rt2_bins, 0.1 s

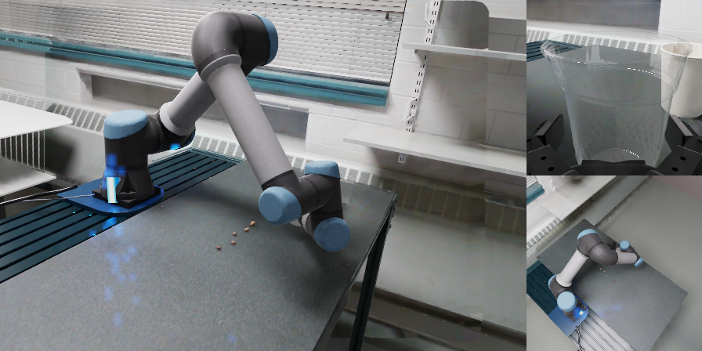R 475 182 53, -56 80 -21, 82 57 0, 85. Camera 820 -839 532, -39 85 -35, 89 45 9

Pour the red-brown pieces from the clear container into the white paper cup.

0 134 120 133 128 128 128 0
